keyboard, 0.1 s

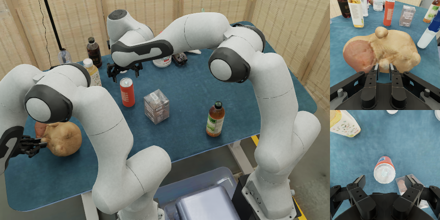R -168 1102 1010, 0 100 -1, 94 0 33, 85. L -493 1173 729, 62 59 52, 70 -11 -70, 22. Camera 1277, 0 80 61, 100 0 0

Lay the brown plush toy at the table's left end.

R> a1 f1 L> x22
